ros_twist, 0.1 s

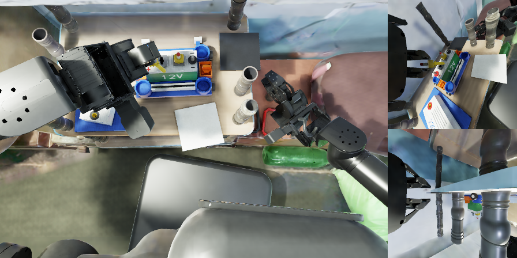R 450 -160 6, 76 65 0, 0 0 100, 28. L 412 177 189, 53 -25 -81, -28 85 -44, 25. Camera 168 55 730, 16 1 -99, 5 -100 0

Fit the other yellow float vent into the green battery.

right_twist: {linear: {x: 0.000, y: 0.000, z: 0.000}, angular: {x: 0.00, y: 0.00, z: 0.00}}
right_gripper: {position: 0.028}
left_twist: {linear: {x: 0.029, y: -0.010, z: 0.002}, angular: {x: 0.40, y: -0.32, z: -0.50}}
left_gripper: {position: 0.014}
